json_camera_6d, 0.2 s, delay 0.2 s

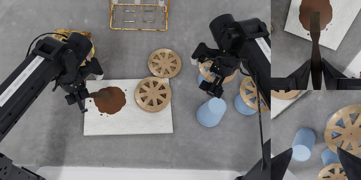R 240 -25 756, 2 40 92, 54 -78 32, 81. L -171 17 755, 0 40 92, 41 83 -36, 20. Camera 856, -1 -38 -93
{"right": {"position": [0.240, -0.025, 0.756], "rotation": [-0.842, -0.487, 0.233, 0.539, -0.777, 0.325], "gripper": 0.081}, "left": {"position": [-0.171, 0.017, 0.755], "rotation": [0.910, -0.382, 0.162, 0.415, 0.835, -0.362], "gripper": 0.020}}

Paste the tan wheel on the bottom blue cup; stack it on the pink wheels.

{"right": {"position": [0.290, -0.019, 0.750], "rotation": [-0.795, -0.548, 0.261, 0.607, -0.732, 0.311], "gripper": 0.081}, "left": {"position": [-0.165, 0.019, 0.760], "rotation": [0.896, -0.388, 0.218, 0.443, 0.823, -0.355], "gripper": 0.000}}
